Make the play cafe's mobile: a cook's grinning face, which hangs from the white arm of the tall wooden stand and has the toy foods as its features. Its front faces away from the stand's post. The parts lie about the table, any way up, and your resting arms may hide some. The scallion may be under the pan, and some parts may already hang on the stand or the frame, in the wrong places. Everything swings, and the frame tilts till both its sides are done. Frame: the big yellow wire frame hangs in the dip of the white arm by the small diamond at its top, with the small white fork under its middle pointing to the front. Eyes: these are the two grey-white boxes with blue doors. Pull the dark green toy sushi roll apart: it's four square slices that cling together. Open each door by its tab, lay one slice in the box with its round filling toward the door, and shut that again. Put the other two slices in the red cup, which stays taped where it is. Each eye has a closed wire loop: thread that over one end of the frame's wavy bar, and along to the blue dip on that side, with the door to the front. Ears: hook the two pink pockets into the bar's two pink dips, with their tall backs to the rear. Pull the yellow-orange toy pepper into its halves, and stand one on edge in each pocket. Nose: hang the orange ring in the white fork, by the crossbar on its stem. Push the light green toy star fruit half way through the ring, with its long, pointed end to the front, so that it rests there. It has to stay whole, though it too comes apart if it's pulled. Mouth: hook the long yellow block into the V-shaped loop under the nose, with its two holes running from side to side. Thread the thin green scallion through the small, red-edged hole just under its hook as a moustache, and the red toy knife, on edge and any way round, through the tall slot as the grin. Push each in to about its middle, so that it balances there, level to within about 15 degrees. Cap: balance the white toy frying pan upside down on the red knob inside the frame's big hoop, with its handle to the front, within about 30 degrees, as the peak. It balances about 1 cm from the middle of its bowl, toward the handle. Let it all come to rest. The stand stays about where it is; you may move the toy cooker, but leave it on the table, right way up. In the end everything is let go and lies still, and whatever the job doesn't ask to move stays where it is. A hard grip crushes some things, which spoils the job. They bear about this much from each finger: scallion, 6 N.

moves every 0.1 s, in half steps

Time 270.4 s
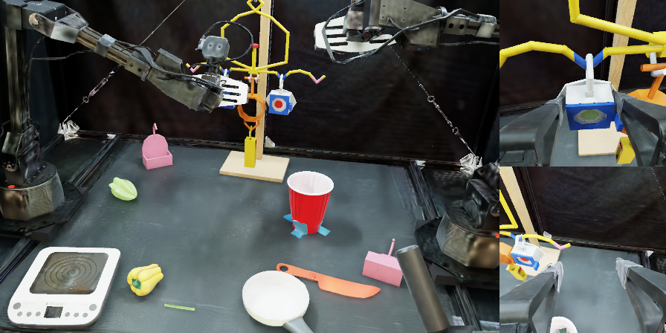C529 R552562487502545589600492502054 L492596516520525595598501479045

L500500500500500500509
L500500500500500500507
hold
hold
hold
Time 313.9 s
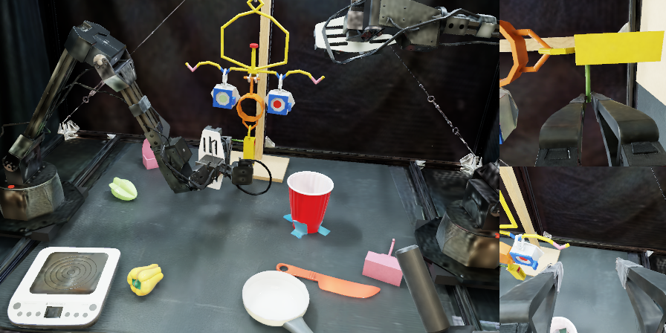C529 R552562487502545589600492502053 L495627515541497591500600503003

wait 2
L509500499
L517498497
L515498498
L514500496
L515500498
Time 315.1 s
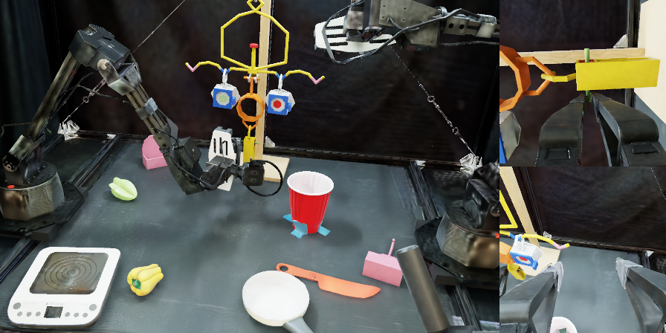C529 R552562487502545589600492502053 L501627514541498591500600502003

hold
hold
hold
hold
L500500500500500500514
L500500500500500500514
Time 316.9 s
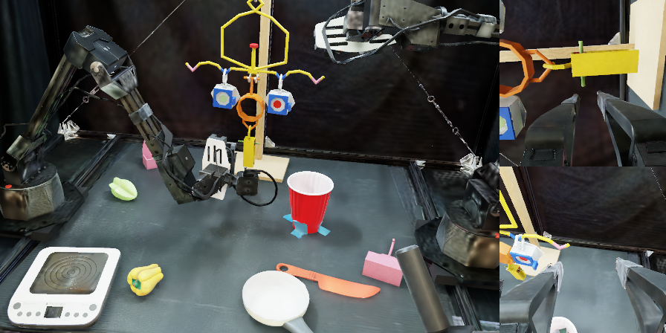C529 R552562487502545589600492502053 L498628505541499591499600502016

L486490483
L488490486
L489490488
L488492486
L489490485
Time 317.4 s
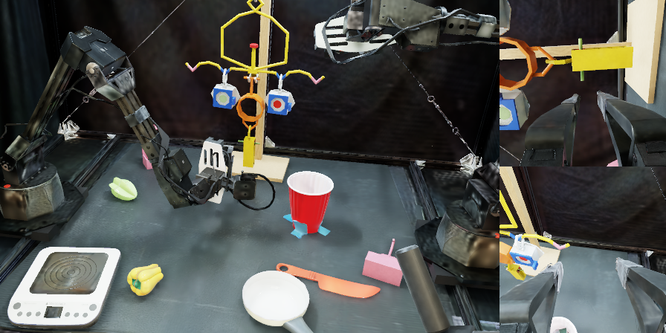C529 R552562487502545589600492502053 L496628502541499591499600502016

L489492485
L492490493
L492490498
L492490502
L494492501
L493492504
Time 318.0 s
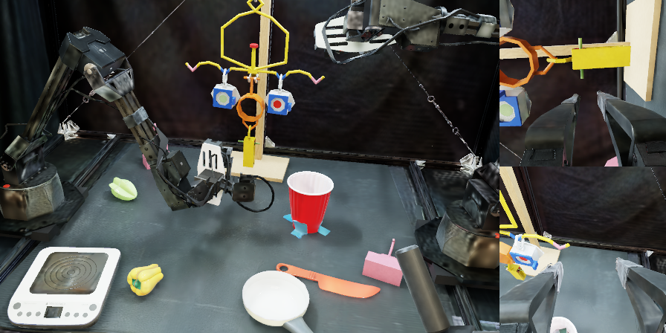C529 R552562487502545589600492502053 L496628500541499591499600502016

L495490503
L496494500
L497496502
hold
hold
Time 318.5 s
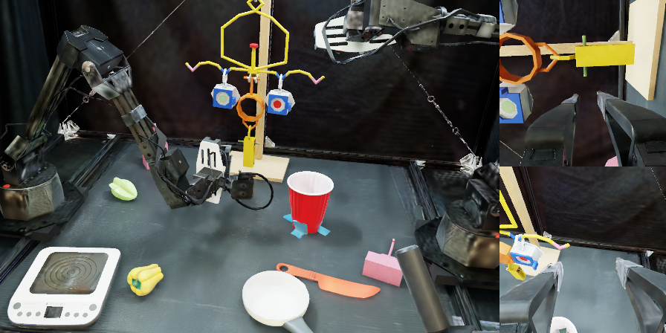C529 R552562487502545589600492502053 L495627500541499591500600502016

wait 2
L511500482489500502500
L521500465480500505500
L536502442467502507505
L543504427461502509505
L547506422457502509506
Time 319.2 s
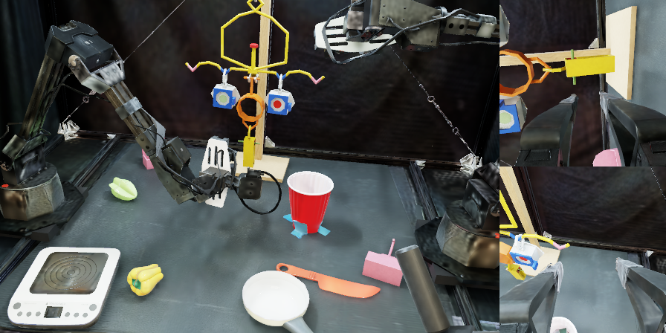C529 R552562487502545589600492502053 L499628491540518590494598483022

L547508422454502508500
L547506422454502508506
L551504420455502506500
L538500446470502504500
L537504444470504504500
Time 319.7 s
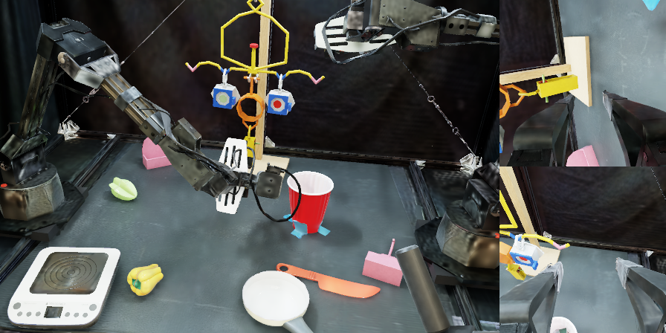C529 R552562487502545589600492502053 L507631477538546580487589455028

L542512436465504507500
L535508449472504504500
L538510441471506505506
L541512432466506506506
L536512447472506504500
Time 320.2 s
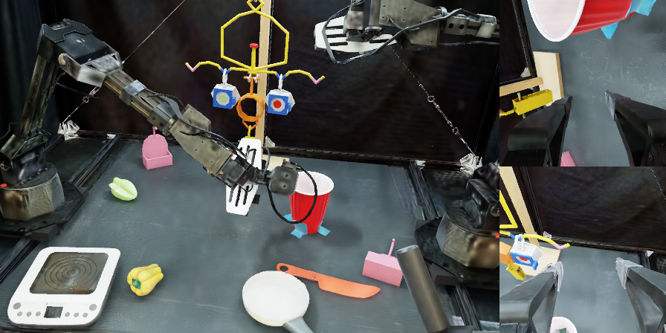C529 R552562487502545589600492502053 L513632466536565567483575437033

L538514446471504505500
L545514442465504507500
L552516430458504508507
L554514429456504507507
L552512430456504507505
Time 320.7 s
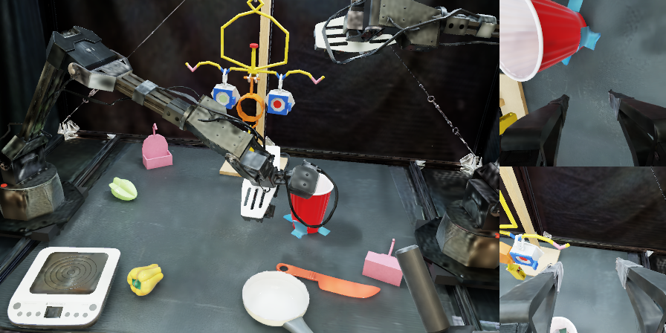C529 R552562487502545589600492502053 L520635451533583545476554419040

L553510432455502506500
L551510433454502508500
L550508434454502508500
L550504439455504506500
L546502443458506503500
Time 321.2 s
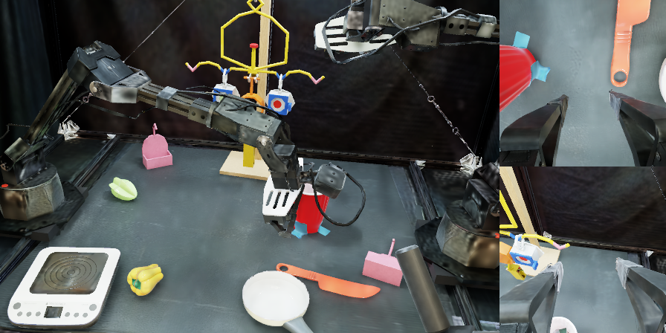C529 R552562487502545589600492502053 L528637436526595515472522407041

L538500462470504501500
L533502469477504500500
L530504471481506499500
L526506473483506498500
L526504480486504496500
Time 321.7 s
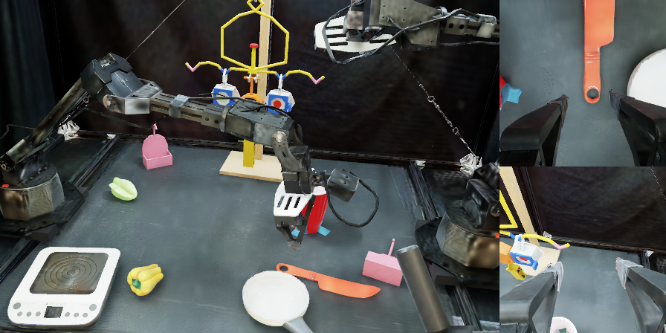C529 R552562487502545589600492502053 L531639428523597499470506405041

L523502489491504496500
L522502494493504495500
L521504497494502497500
L521508497495502496500
L521508497494504494500
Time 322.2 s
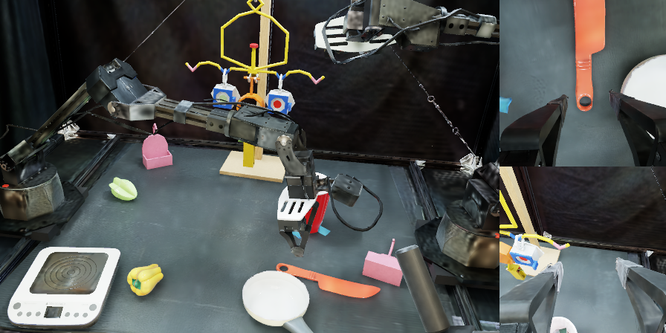C529 R552562487502545589600492502053 L533641426522597495469502405041

L520508495494504494500
L518504499495502496500
L515502503
L516496504
L516494504499502494500
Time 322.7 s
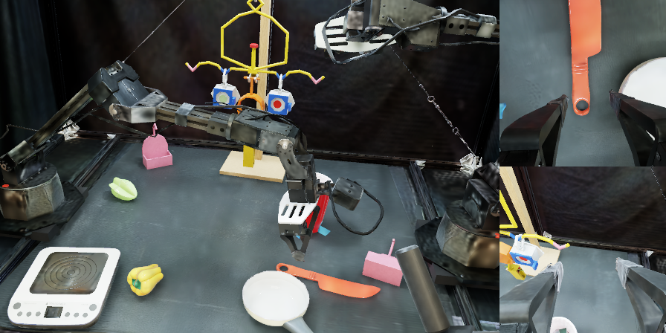C529 R552562487502545589600492502053 L533642425522597493468501405041

L517494506499502494500
L516494504499502494500
L514496504
L509498504
L505498501
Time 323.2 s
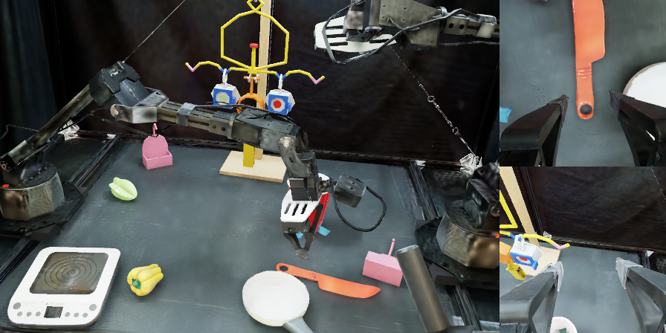C529 R552562487502545589600492502053 L535641426524597493468501405041

hold
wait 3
L506522499
L509544499501500502500
L509542499
L509536499
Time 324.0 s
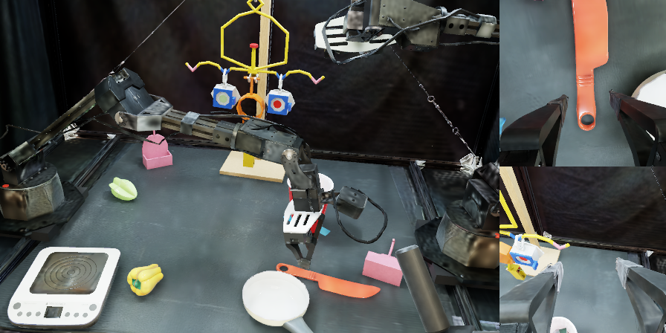C529 R552562487502545589600492502053 L536648425524597493467501405041

L509530499
L509528499
L504520500
L504516500
L504514500
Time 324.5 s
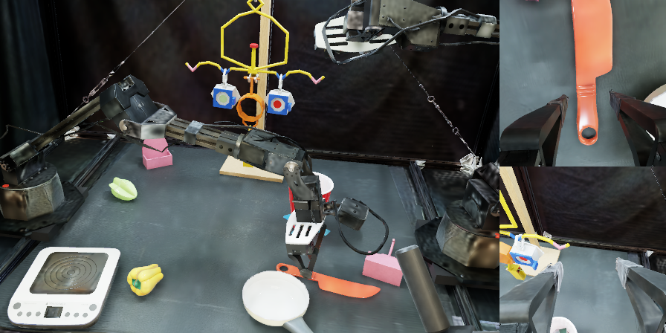C529 R552562487502545589600492502053 L538653425524597493467501405041

L504514500
L504512500
L504512500
L504512500
L504508500
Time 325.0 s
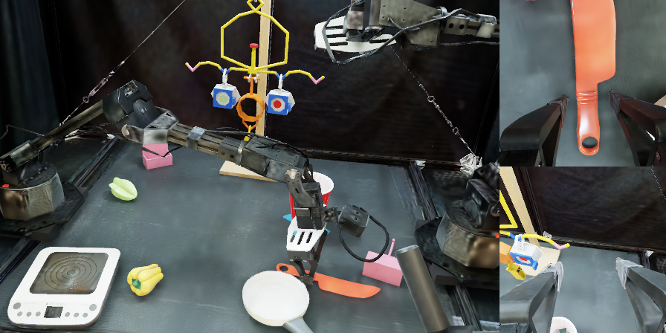C529 R552562487502545589600492502053 L538656425524597493467501405041

L503504501
hold
hold
hold
L501498502501500502460
L501498502501500502460
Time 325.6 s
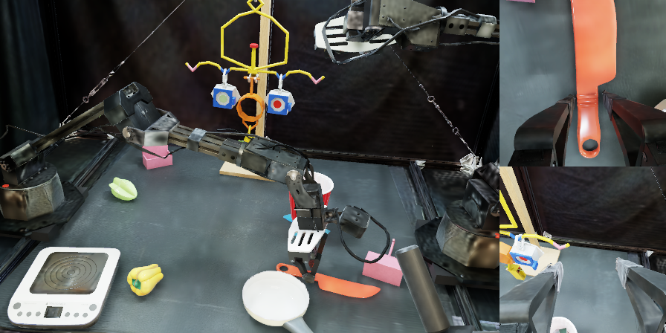C529 R552562487502545589600492502053 L539656424524597493467501405024

L498500501501500502473
L498500501500500500480
L498502501500500500480
L498502501501500502480
hold
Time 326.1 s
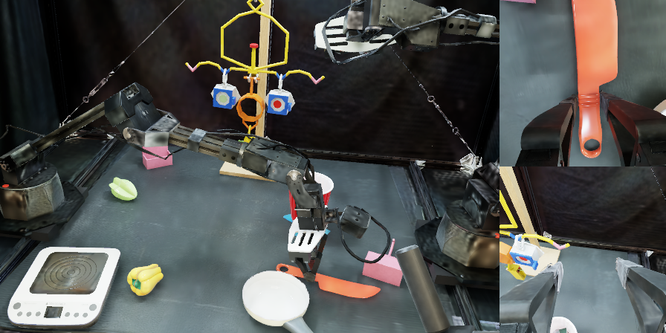C529 R552562487502545589600492502053 L539656425523597493467501405020

hold
hold
hold
hold
L500468500
L502438499499500498490
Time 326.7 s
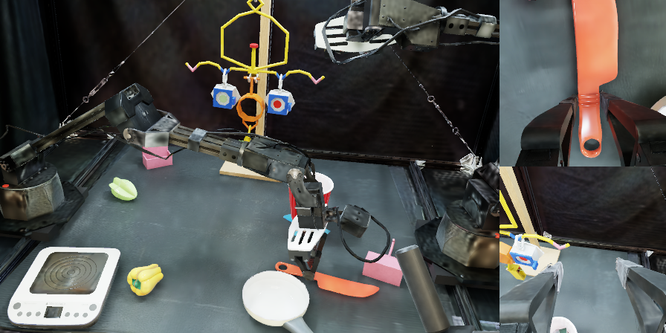C529 R552562487502545589600492502053 L538655425522597494467501406020

L492418493503498498490
L483402487507498496490
L462402494520492495490
L443412498530490496490
L451444496524494498490
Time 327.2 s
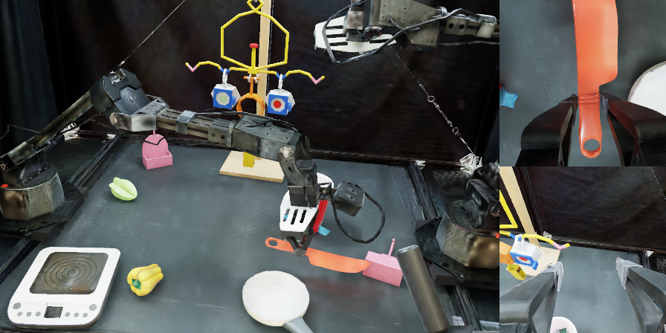C529 R552562487502545589600492502053 L532642427521597508472513405020

L447454505526494497490
L439452519534490494490
L455456514524492493490
L452452514526496492490
L444452523531494489490
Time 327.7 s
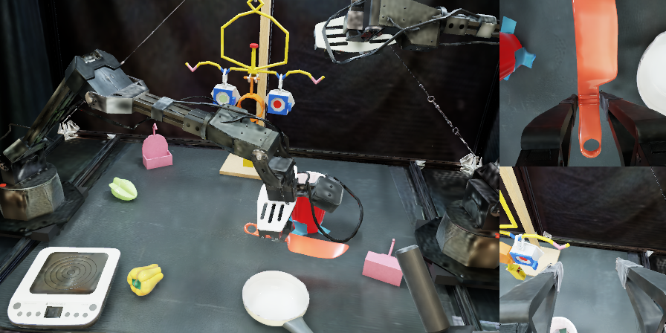C529 R552562487502545589600492502053 L521636431522593529479533408020

L454456520526496489490
L451452519526498489490
L445454529531498489490
L452456528526498489490
L449454532528500488490
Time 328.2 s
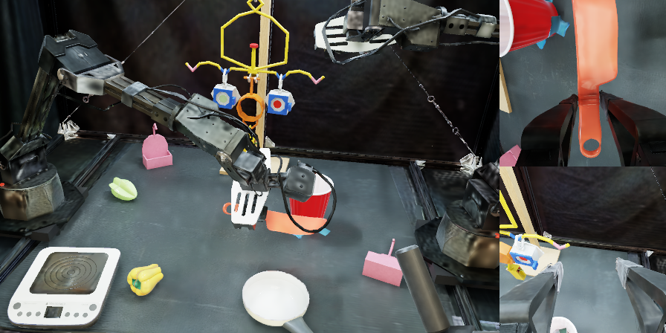C529 R552562487502545589600492502053 L511629438527584548484553417020

L444454539530502487490
L447458540529502490490
L446460543529502490490
L443464549530502492490
L443466549530502492490
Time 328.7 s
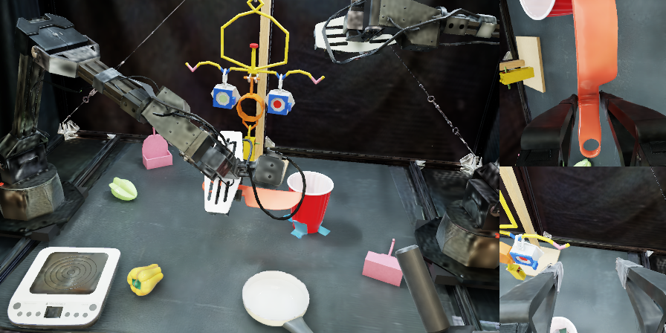C529 R552562487502545589600492502053 L501621448532570564487570430020

L441474553530502496490
L439480554531502498490
L437486555531502498490
L435496556532500500490
L435504556533500502490
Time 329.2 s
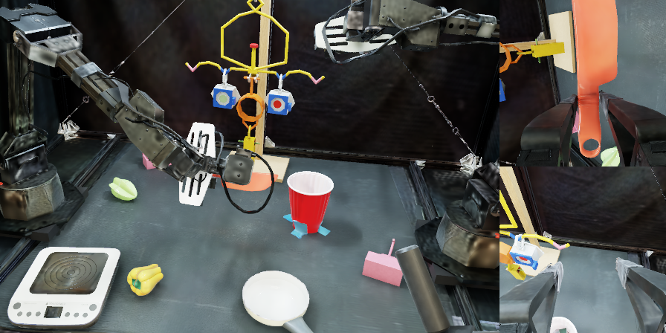C529 R552562487502545589600492502053 L488619460532555578487584447020

L434508554532500503490
L438512557530500504490
L439514558530498504490
L440518560530498504490
L457512546523498503490
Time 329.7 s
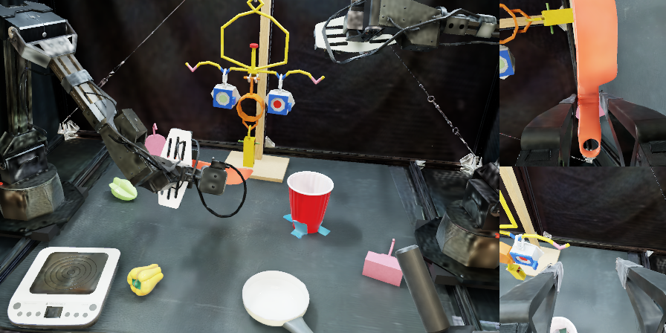C529 R552562487502545589600492502053 L476622472529539587484592464020

L458512547523498503490
L452516558527498503490
L445522569533498504490
L461518548524500505490
L464512553524500502490
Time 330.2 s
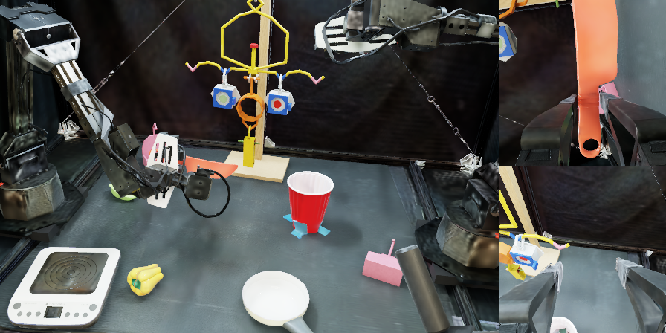C529 R552562487502545589600492502053 L468624482528525593484596479020

L464510565528502500490
L457512578532502500490
L464510586530504499490
L471508586528508496490
L476508586525510495490
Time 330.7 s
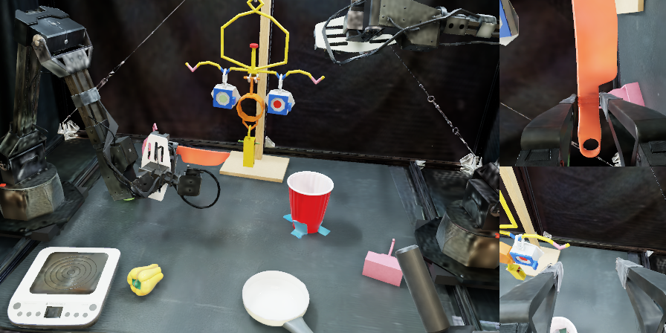C529 R552562487502545589600492502053 L463626499532507595489599497020

L482514584520512495490
L488520583513514495490
L490522578509514495490
L489516548506510499490
L493520536503510501490
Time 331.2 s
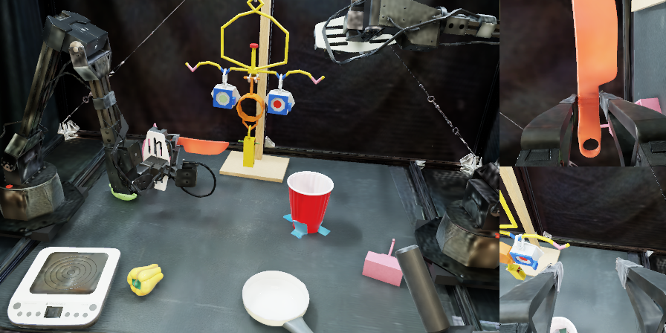C529 R552562487502545589600492502053 L463628514539498592496600504020

L499524531499512498490
L498528536497510499490
L493526532497508499490
L492520518498506501490
L496516509
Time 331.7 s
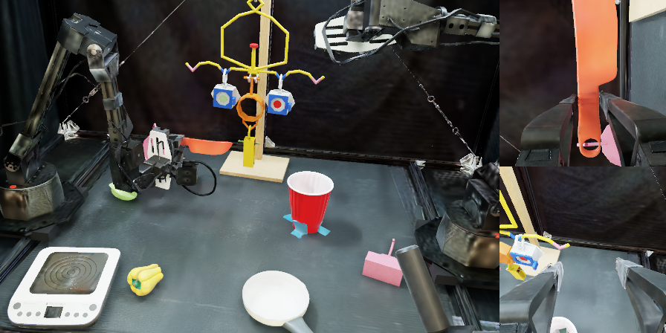C529 R552562487502545589600492502053 L465631520544498590499600502020

L500514504499502503490
L505512504498502501490
L506512503
L507512505500502500490
L506512503
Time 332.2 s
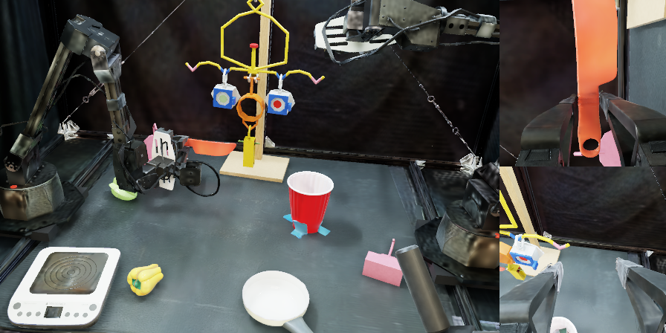C529 R552562487502545589600492502053 L468632521545499589500600502020

L501508502
L496508500
L493508500
L493508500
L493508500
L493508500
